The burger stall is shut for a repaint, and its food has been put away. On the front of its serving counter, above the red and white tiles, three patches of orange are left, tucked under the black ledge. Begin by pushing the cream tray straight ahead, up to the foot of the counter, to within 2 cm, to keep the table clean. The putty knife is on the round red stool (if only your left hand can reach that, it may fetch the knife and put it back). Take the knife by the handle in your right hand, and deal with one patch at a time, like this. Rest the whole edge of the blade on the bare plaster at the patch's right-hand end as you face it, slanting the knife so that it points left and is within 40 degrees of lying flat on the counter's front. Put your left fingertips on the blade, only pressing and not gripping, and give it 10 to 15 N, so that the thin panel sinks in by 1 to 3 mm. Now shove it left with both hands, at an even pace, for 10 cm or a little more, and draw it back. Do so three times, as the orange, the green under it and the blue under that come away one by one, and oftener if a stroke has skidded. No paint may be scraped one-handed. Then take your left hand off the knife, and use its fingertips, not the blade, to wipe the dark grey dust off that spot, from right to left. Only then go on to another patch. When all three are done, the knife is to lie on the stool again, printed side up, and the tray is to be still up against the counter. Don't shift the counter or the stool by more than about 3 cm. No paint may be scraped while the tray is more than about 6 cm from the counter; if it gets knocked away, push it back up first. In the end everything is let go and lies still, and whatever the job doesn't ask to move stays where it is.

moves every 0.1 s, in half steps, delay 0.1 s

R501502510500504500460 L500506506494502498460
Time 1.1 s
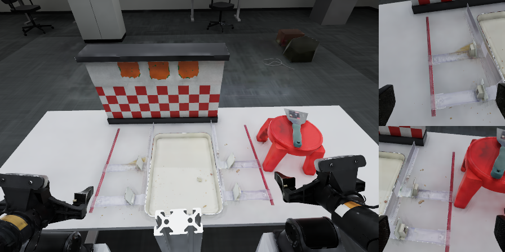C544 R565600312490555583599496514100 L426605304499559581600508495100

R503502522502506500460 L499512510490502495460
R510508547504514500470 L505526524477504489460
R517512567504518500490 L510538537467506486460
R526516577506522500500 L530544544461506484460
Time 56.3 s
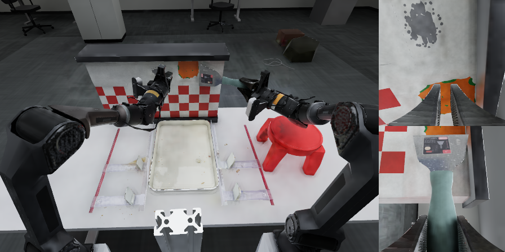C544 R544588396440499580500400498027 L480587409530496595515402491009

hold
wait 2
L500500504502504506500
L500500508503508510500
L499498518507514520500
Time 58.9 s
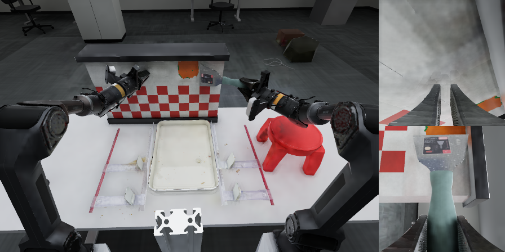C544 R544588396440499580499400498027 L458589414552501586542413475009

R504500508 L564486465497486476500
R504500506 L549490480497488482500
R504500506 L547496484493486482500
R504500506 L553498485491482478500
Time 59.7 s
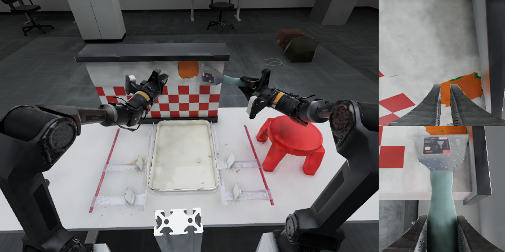C544 R545588398440499580499400498027 L477589407541497591528405484009

R504500506 L547500490493486484500
R504500506 L554502493491484482500
R502500504 L540504496493486484500
R502500504 L546508494493486482500
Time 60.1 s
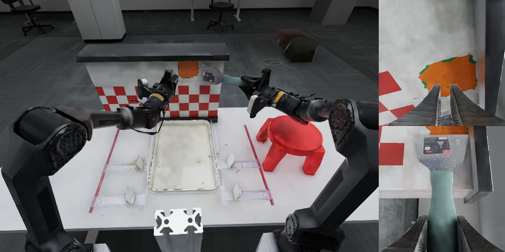C544 R546589400440499580499400498027 L488588405534497594520403489009

R504500506 L556506493491484480500
R504500506 L544502494493486482500
R504498506 L550500493495486482500
R504498506 L556500493495484480500
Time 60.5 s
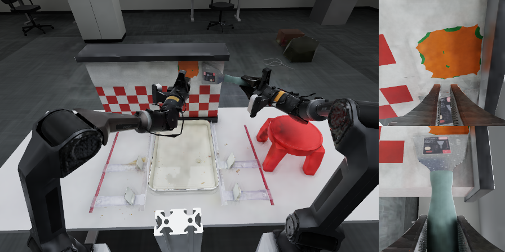C544 R547589401440499580499400498027 L498590404529498596511401495009

R502498504 L546500496495484482500
R502500506 L550504503495486486500
R502500506 L547504512495488490500
R504500506 L539502516496490492500
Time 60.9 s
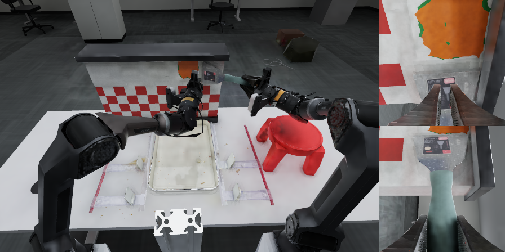C544 R547589402440499580499400498027 L508590403523499597503400498009

R504498504502502500490 L531502518498492494500
R502498504 L523502521498494498500
R502498504 L519500521
R502498504 L515502517
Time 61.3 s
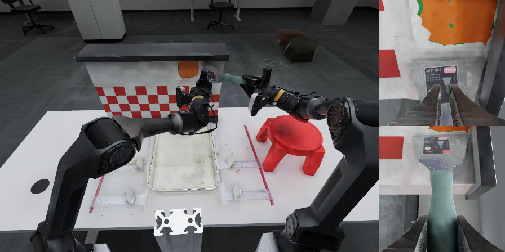C544 R547589402440499580499400499027 L515590407519499598500400499009

R502498504 L515504513
R502498504 L513504511
R502498504 L513504511
R502496504 L513504511
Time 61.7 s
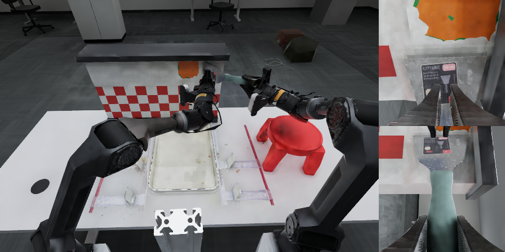C544 R548589403440499580499400498027 L518590409518499598501400499009

R504498502 L513504511
R502498502 L510504507
L504504502
L502504500
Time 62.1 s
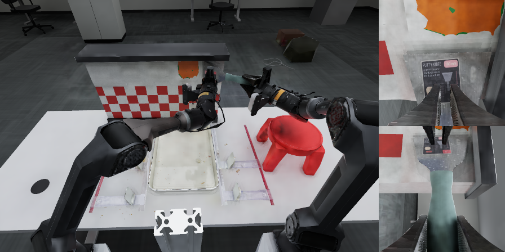C544 R548589403441499580499400498027 L519590410518499598501400499009

hold
hold
hold
hold
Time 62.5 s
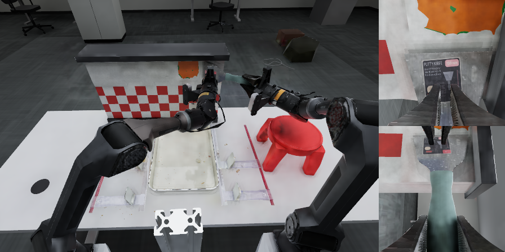C544 R548589403441499580499400498027 L520590410518499598501400499009

hold
hold
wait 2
L501500512
R498500498 L503500524
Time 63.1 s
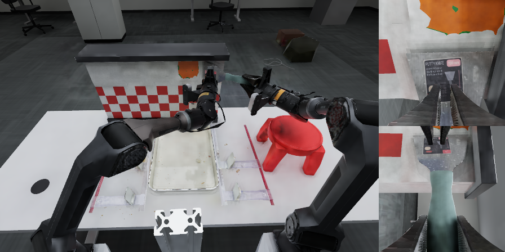C544 R548589403441499580499400498027 L520591411518500598500400500009

R494500496498498500490 L504500534
R490500491498496500490 L504500540
R484498491 L494498536
R479496489500494500490 L488498529
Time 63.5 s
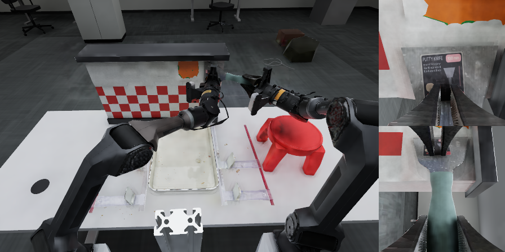C544 R549589403441499581500400498027 L523591414520500598500400500009

R463494484502490498490 L473496527
R449492481502488496490 L463494524
R439492481502488496490 L451496523
R429492480504488498490 L441496525
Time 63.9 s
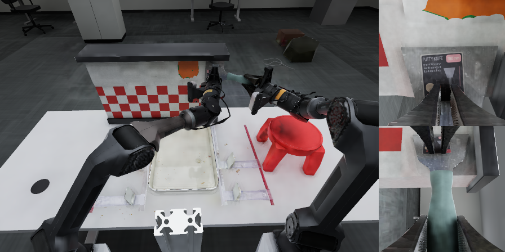C544 R549589404443500582500400500027 L524591414520500598500400500009

R423494478504486498490 L437496525
R419494476504486498490 L435496523
R419492474504486498490 L433494523
R417492472504484498490 L433494523
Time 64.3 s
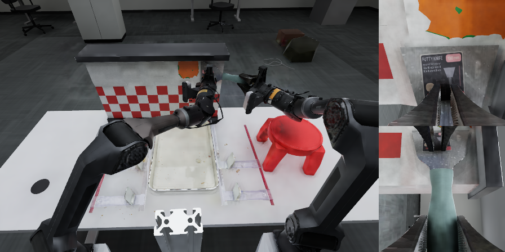C544 R545589405444500583500400500027 L519591414521501598500400501009

R417492472504484500490 L433492523
R417492472504484500490 L433492521
R417492472504484500490 L433492521
R417492470504484498490 L433492521
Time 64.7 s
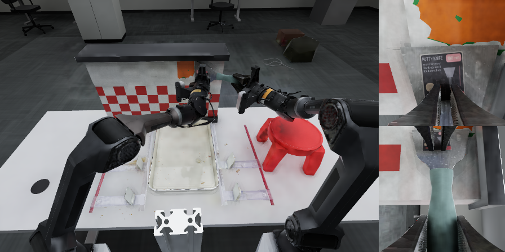C544 R539589405444500583500400500027 L513591414521501598500400501009

R417492470504484498490 L435492521
R417492470504484498490 L435492519
R417492470504484498490 L433492519
R417492470504484498490 L433492519
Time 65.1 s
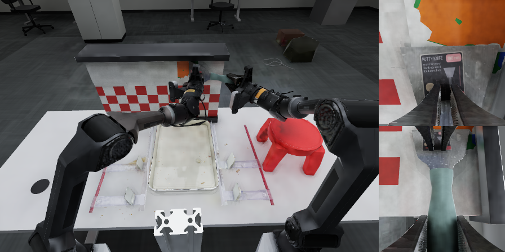C544 R533589405444500583500400500027 L508591414521501598500400501009

R417492470504484500490 L435492519
R417492470504484500490 L435492519
R415490470504484498490 L433492519504496498500
R415490470504484498490 L433490519504496498500
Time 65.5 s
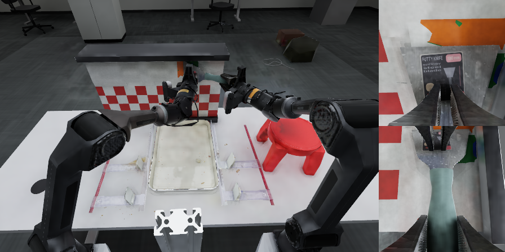C544 R528589405444500583500400500027 L502591414521501598500400501009

R421492472504486500490 L433492513504494500500
R429494474504486500490 L436494505504494500500
R449496475504488500490 L448496493504494500500
R471498478504490500490 L463498484504494498500
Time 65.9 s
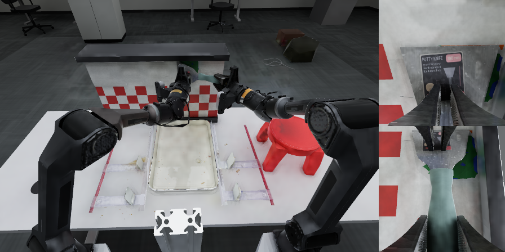C544 R522589405444500583499400500027 L496591414522501598500400501009

R511496479504490498490 L503496486502494498500
R547498480502492500490 L541490490
R553500483500494500490 L550486493
R561496483 L562492495
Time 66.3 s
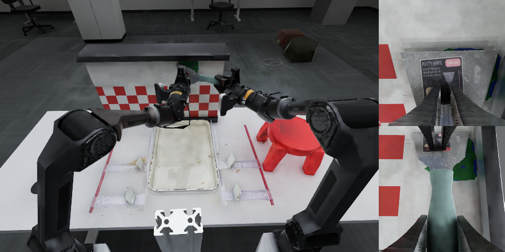C544 R525590403442500581498400499027 L498591412520501598500400501009

R565492483 L566496501
R569494484502494500490 L570498502
R573494486502494500490 L572498504
R575496488500494500490 L574498506
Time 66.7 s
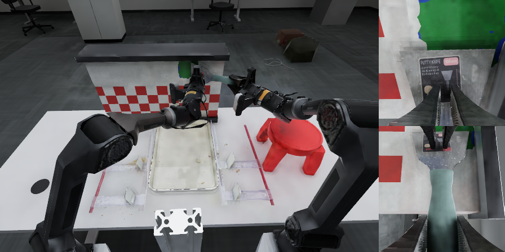C544 R538589403442499582499400498027 L511591412520500598500400501009

R555496491500494500490 L556498505
R530496496500494500490 L528498505
R510498501 L508498508
R496500496500494502490 L499496522
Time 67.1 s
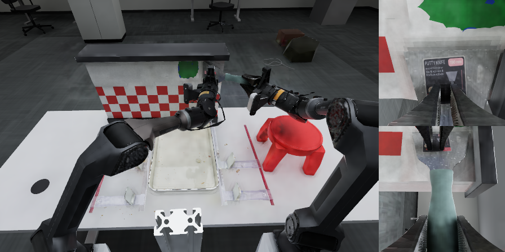C544 R548589403442499581498400497027 L521591413520500598500400500009

R488500491498492502490 L498496532
R483498487498492500490 L497498528
R473498485498490500490 L491498526
R459496482500488500490 L479496523
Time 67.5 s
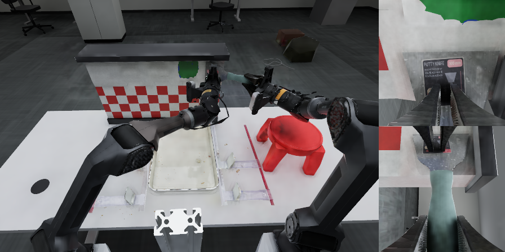C544 R550589404443499582500400499027 L523591414520500598500400500009

R447494479502488498490 L469496520
R437494479504488496490 L457496520
R427496478504486496490 L447496519
R421496478504486498490 L441496521
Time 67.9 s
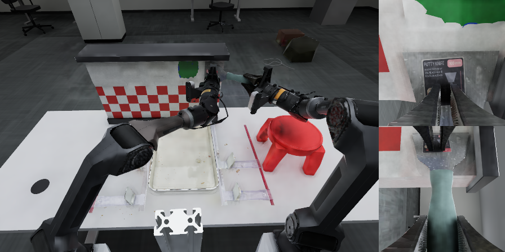C544 R549589404444500583500400500027 L522591415520500598500400500009

R419494476502486498490 L441494521
R417494476502486498490 L441494519
R415494474502484498490 L439494519
R415494472504484500490 L437492519
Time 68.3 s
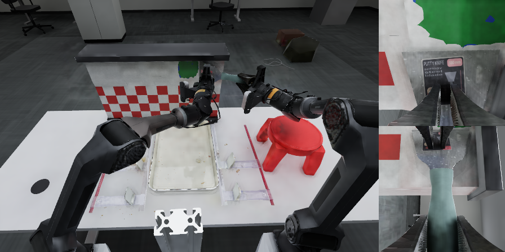C544 R543589405445500583499400500027 L517591415520501598500400501009

R415494472504484500490 L439492517
R415494470504484500490 L441492517
R417492470504484498490 L439492517
R417492470504484498490 L441492517
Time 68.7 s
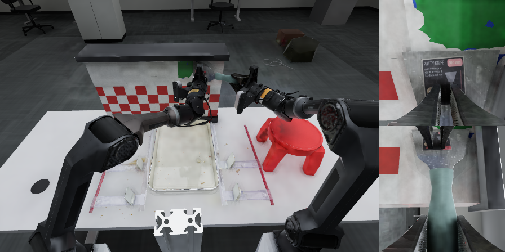C544 R538589405445500583500400500027 L511591415520501598500400501009

R415494470504484498490 L441492517
R415494470504484498490 L439492517
R415492470504484498490 L439492515
R415492470504484498490 L439492515
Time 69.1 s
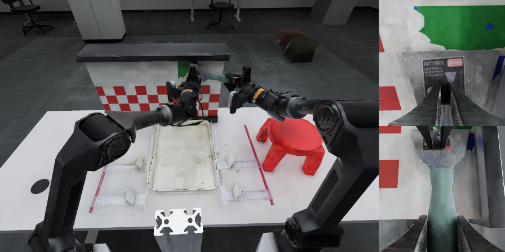C544 R532589405445500583500400500027 L505591415521501598500400501009

R415492470504484498490 L441492515
R415492470504484498490 L441490515
R415492470504482498490 L439490515
R421494472504484498490 L439492509
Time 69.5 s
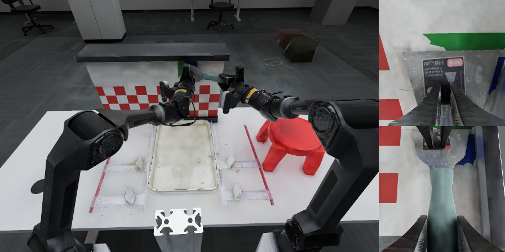C544 R526589405445500584500400500027 L500591415521501598500400501009

R429494474504486500490 L442494503
R449498475504486500490 L454496492
R469500478504490500490 L469498480
R509498480504490500490 L507494482
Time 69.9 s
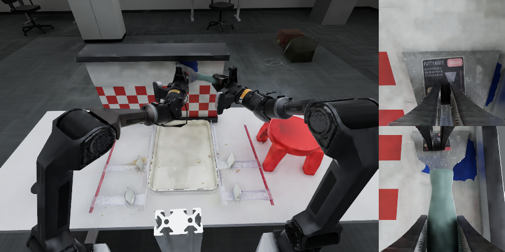C544 R521589404443500582499400499027 L494592414520502598500400502009

R545498480504492498490 L543490486
R551500483502494498490 L553486491
R561498485 L562492497
R561494485500494500490 L562496501
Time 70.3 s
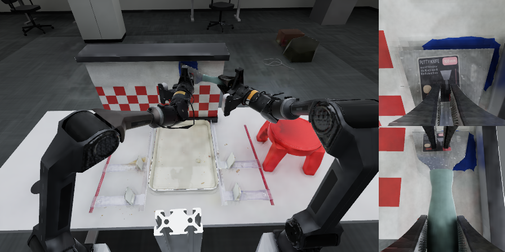C544 R528590403442499581498400498027 L501591412520501598500400501009

R559494483500494502490 L558496503
R545494482500494502490 L544498502
R533494484500492500490 L534498500
R527494485500492500490 L526496499
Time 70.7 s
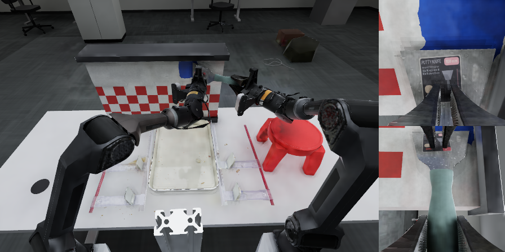C544 R538590403442499582499400498027 L512591412520501598500400501009

R523494487500494500490 L520496497
R516492491 L516496497
R512492493 L512496499
R510492493 L510496499
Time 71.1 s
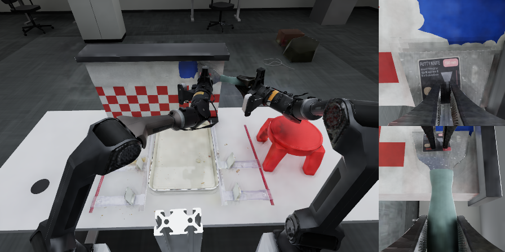C544 R543590403442500581499400499027 L516591411520501598500400501009

R510494493 L510496499
R510496495 L510498499
R508498494 L508498498
R502500494
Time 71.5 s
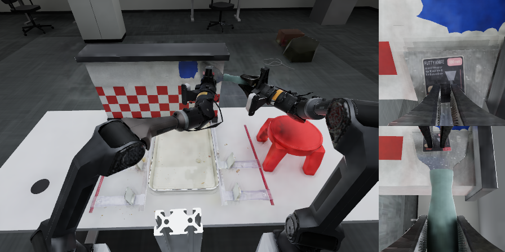C544 R546589403442499581499400498027 L519591411520501598500400501009

R498500494 L496496502
R494500494 L494496502
R494500494 L492496502
R494500494 L492498502
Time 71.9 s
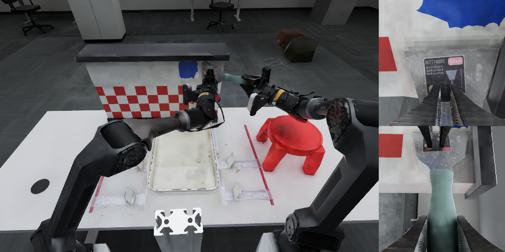C544 R547589403441499581499400498027 L520591411520501598500400501009

R494500496 L492498502
R494500496 L494498502
R496500498
hold
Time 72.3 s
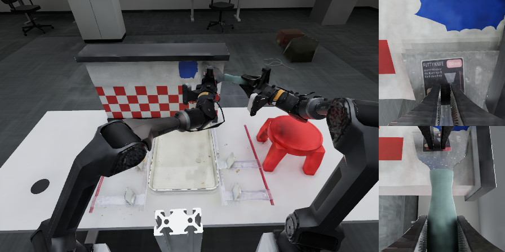C544 R547589402440499580499400498027 L519591411519500598500400500009

hold
hold
R504500504 L503502512
R508500506 L507500522
R504500502 L508500530
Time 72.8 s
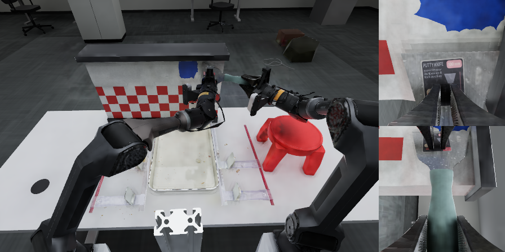C544 R547589403440499580499400498027 L520591411518499598500400499009

R494498496 L510500537
R482498491500496500490 L502500532
R477498489500494500490 L495498528
R465496486502492498490 L483496521
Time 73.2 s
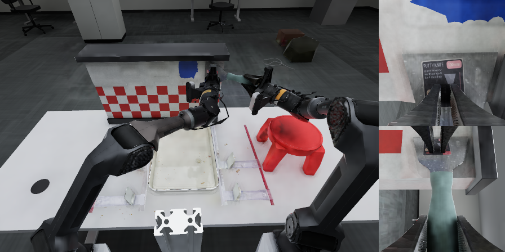C544 R549589404442499581500400499027 L523591414518499598500400499009

R453494484502490498490 L475496521
R441494483502492498490 L463494520
R433494483502492498490 L453496520
R427494482504490498490 L447496519
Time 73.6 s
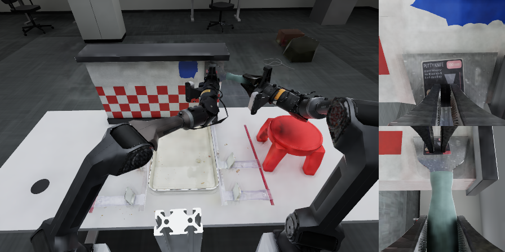C544 R548589404442500582500400500027 L521591415518499598499400499009

R425494482504490498490 L447496519
R423494480504488498490 L447496519
R421494478502488498490 L447496517
R423494478504488498490 L447496517
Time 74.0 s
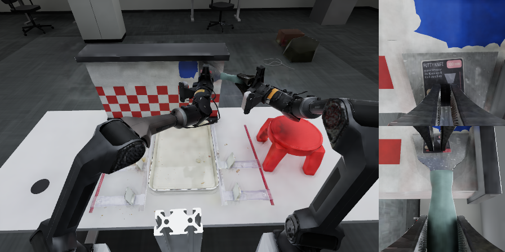C544 R543589404443500582500400500027 L516591415519500598500400500009

R423494476504488498490 L447494517
R423494476504488500490 L447494517
R423494476504488498490 L447494515
R423494476502488498490 L447494515
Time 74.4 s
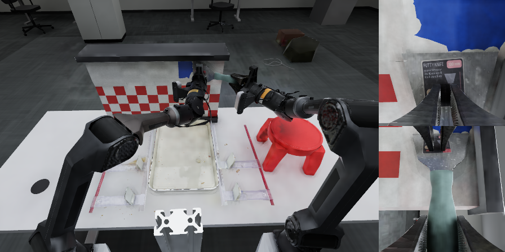C544 R537589405443500582500400500027 L510591415519500598500400500009

R423494476504488498490 L447494515
R423494476504488498490 L447494515
R423494476504488498490 L447494515
R423494476504488498490 L447494515
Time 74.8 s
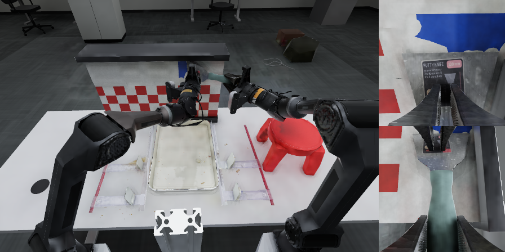C544 R531589405443500582500400500027 L504591415519500598500400500009

R421494476504488498490 L447494515
R421494476504488498490 L447494515
R421494476504488498490 L445494513
R427494478504490498490 L448494507
